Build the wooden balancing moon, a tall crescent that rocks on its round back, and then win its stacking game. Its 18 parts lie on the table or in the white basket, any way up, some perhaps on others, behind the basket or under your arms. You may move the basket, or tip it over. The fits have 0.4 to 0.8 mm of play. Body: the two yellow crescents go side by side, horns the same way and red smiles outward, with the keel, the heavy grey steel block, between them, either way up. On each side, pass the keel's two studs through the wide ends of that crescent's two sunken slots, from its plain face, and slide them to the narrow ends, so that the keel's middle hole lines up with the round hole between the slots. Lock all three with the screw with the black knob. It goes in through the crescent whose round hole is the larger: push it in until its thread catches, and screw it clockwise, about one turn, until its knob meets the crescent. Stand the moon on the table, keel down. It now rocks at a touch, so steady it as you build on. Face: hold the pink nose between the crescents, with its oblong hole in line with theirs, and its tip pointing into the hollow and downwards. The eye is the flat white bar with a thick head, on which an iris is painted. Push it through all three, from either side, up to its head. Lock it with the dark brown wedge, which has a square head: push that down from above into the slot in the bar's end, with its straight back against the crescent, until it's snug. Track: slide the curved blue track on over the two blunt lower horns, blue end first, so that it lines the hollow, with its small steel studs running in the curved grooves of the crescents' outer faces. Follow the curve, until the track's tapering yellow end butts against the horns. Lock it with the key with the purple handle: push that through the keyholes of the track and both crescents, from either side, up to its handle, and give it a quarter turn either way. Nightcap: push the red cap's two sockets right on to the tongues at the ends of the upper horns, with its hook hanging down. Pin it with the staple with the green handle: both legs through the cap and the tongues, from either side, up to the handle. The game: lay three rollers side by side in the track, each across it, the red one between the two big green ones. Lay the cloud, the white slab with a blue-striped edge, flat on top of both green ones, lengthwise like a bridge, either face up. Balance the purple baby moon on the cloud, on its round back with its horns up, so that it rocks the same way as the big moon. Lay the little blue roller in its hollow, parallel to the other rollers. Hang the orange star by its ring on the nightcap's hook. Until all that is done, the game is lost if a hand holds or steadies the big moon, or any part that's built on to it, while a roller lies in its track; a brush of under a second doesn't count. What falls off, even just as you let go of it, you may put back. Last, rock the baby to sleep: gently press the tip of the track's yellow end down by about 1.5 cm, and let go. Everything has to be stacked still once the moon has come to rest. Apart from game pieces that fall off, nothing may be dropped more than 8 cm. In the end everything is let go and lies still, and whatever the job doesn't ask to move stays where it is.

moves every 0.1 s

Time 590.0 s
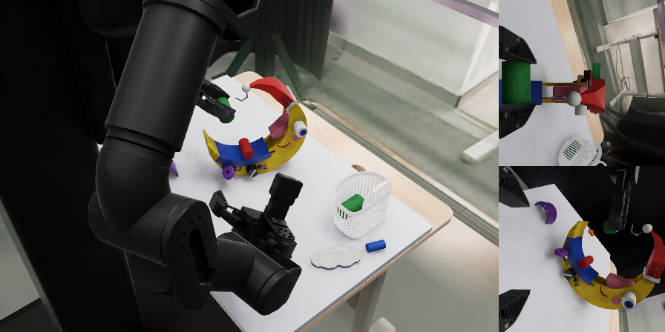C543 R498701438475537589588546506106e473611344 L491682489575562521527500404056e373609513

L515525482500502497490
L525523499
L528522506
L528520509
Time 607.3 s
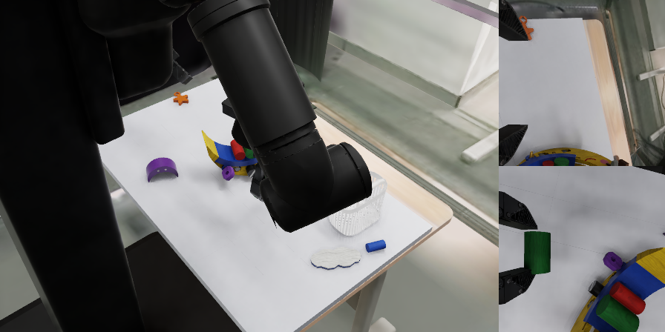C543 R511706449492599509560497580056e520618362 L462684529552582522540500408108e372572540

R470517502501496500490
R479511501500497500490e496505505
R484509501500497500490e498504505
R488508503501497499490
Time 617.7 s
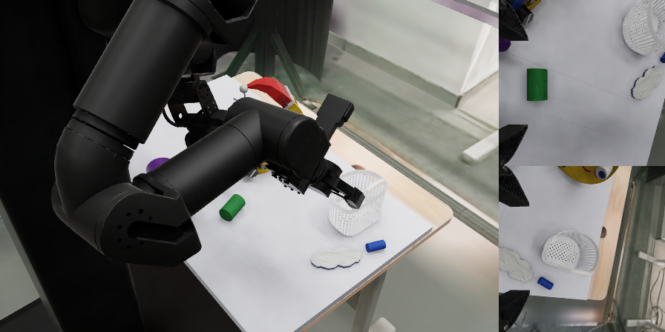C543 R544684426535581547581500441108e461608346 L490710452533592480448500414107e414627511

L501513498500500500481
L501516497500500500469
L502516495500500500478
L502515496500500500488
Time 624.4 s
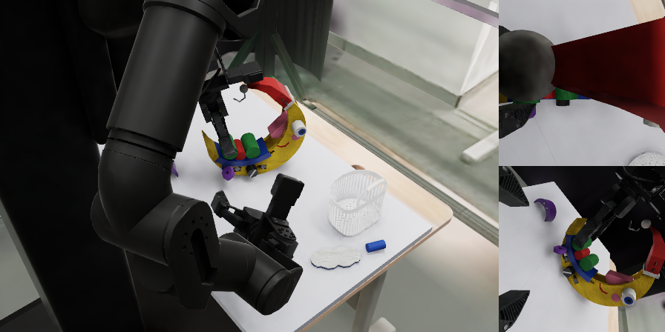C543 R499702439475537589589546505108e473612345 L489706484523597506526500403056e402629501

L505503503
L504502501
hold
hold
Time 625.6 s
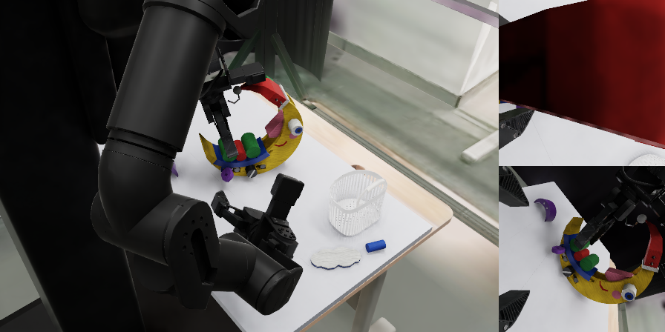C543 R499702439475537589589546505108e473612345 L490706484523597506526500403073e403629501

hold
hold
hold
hold
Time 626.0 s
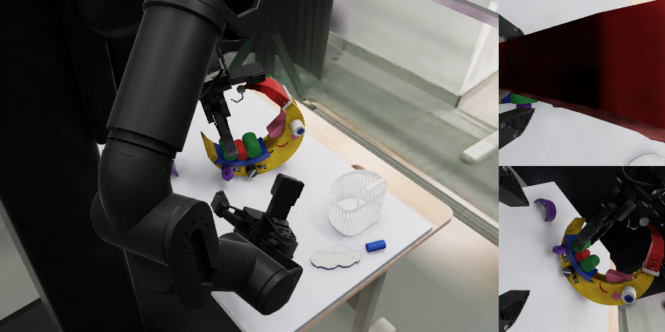C543 R499702439475537589589546505108e473612345 L490706484523597506526500403073e403629501

hold
hold
L497489500
L494478499
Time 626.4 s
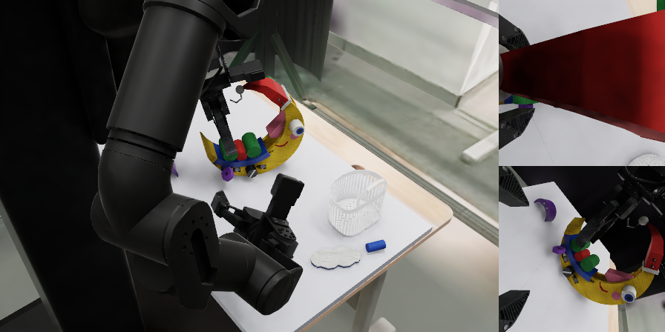C543 R499702439475537589589546505108e473612345 L489705485523597506525500403073e403629501

L491461496
L488449495
L494468497e494497504
L499492499e497497508
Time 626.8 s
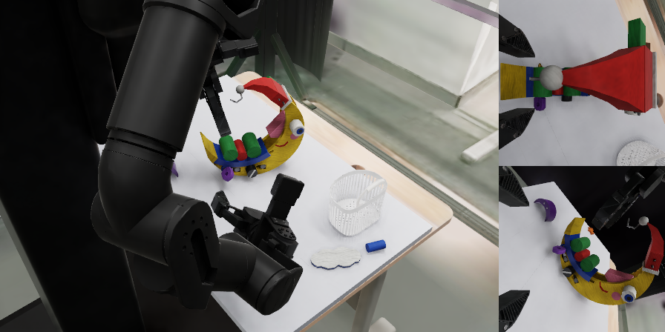C543 R499702439475537589589546505108e473612345 L486689483524597506526499403073e400629499

L498500501
hold
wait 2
R506501497496503502500 L493498513501499497509
R511503495492507503500 L486496527502497494509
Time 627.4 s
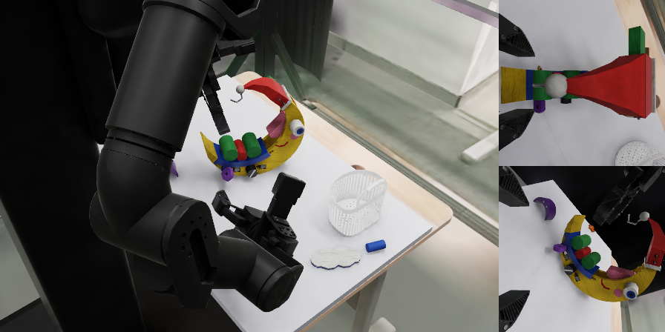C543 R501703439477540589588548501108e473611344 L485689486527596507527499404077e396627502

R513502492492508502500 L482497532503497495507
R512501492492508503500 L482497529503497495512e465477521
R514502492490508503500 L482497531503497494510e463472522
R513501493491507502500 L481497530503498495508
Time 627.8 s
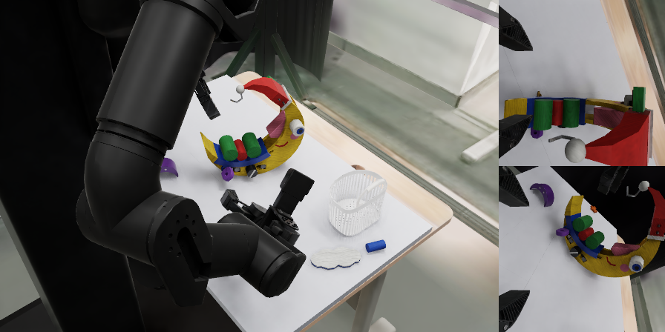C543 R506704436485551585585550484108e471607341 L479688499535593511531500405090e382617510

R513501493492507502500 L481497529503497495512
R514502492491508503500 L481497531503497494509
R514501493491508503500 L480498528502498495507
R513501494491508502500 L479498528502498495511
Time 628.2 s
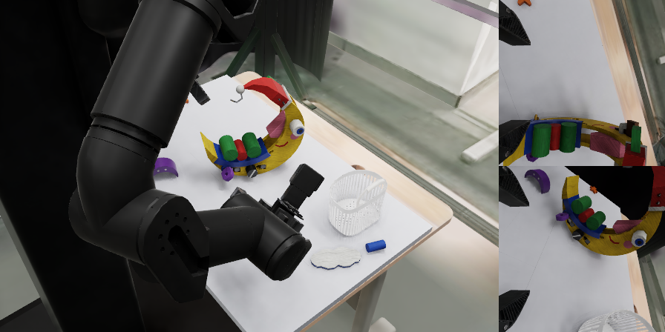C543 R511705434492562578580550468108e469605340 L473686511543589516534500406100e370603516

R514502494491508502500 L479497530503497495508
R513501494492508503500 L480498528503497496506
R514501494492508503500 L480499527502497495500
R516501494491508502500e503502501 L478500531502497495500e481468499
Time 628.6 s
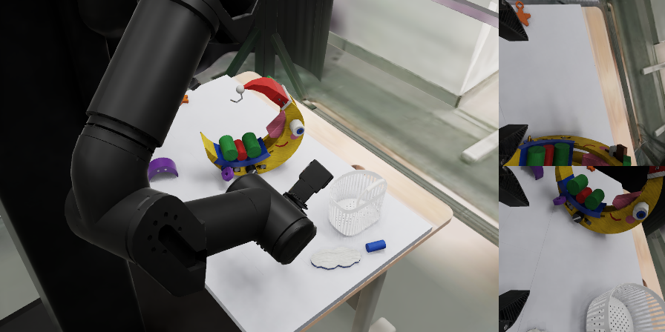C543 R515706431497570571574549455108e468606341 L468684522550584520538499407107e362590520

R515500495492508502500e505503501 L477501529502498496500e484475494
R517501494490508503500 L485501516
R520503492488510503500 L492503505
R524500495488512503500 L498501501
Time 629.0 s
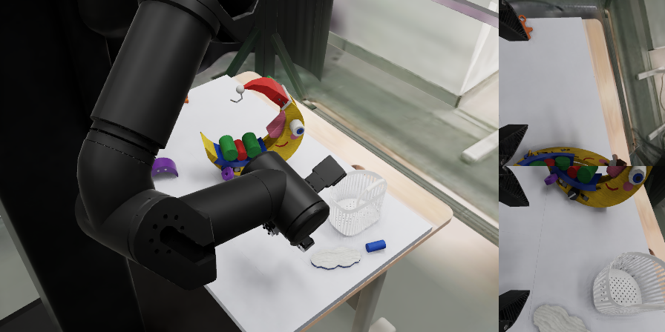C543 R521708427502582557563543435108e469610344 L462684529553582522540499408107e358584518

R522501494488512503500
R524500495488512503500e507521523
R524501494488512503500e510523526
R525502493488511503500
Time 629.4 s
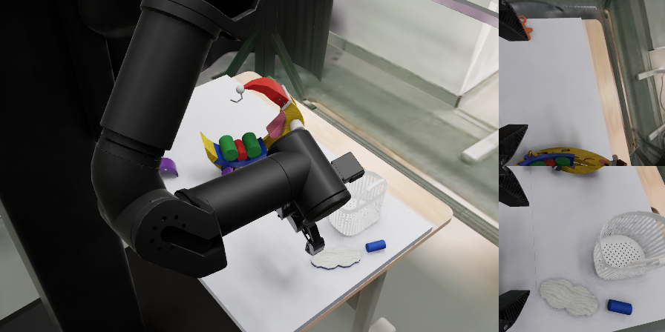C543 R528709424505591541551533420108e470617353 L462684529553582522540500408107e358584518

R523502494488512504500
R524501496488513503500
R525501497488513503500e516521544
R515500501494508502500e516510517
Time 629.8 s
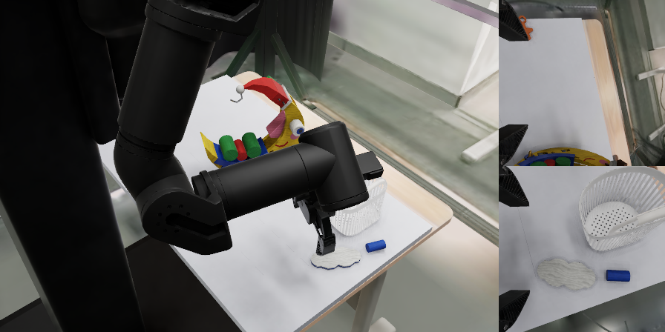C543 R536711421505598521534518408108e474628373 L462684529553582522539500408107e358584518

R515501496494507502500
R513503492492508503500
R514502497493508502500
R508502497496504501500
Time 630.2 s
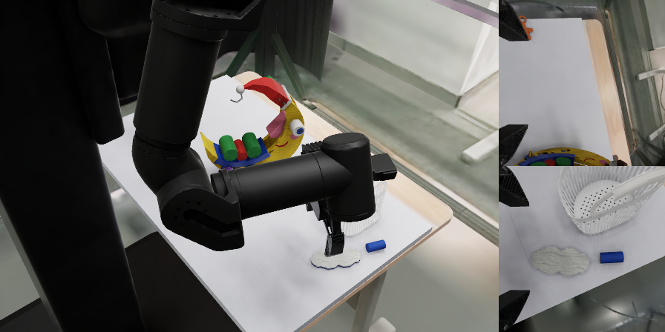C543 R541711419504599510524509403108e479630378 L462684529553582522540500408107e358584518

R506501499497503501500
R507501496496504502500e511501499
R508501497496505502500e513501499
R508502494495505501500
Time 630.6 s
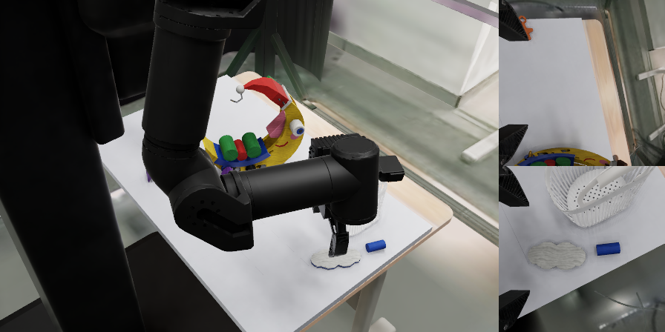C543 R543712417502600505519505402108e483631379 L462684529553582522539500408107e358584518

R507502497495504502500
R505501499497503502500
R504500501e507498490
Re504497486
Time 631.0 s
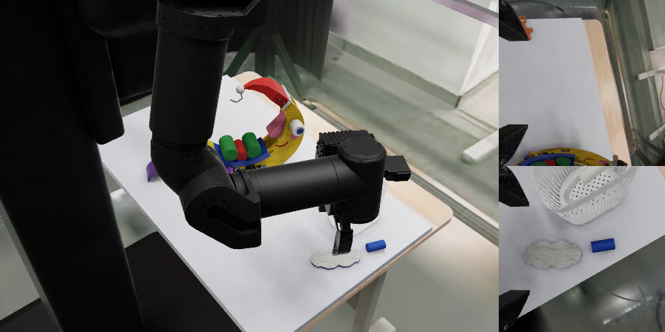C543 R545712418500600502515502401108e486631380 L462684529553582522539500408107e358584518

R499502495
R498501498
R499501498
R499501498
R500501498
R500500498
R500500498
R500500498
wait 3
